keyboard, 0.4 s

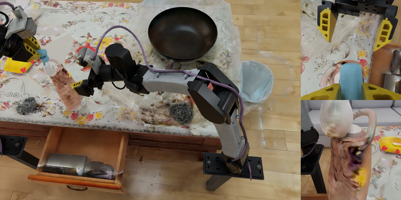R -278 617 464, -98 16 10, 11 3 99, 91. L -360 494 456, 61 79 7, 13 -2 -99, 17. Camera 1309, -4 87 50, 100 5 0

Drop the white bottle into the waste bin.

R> a41 f4 w2 x6 L> x17
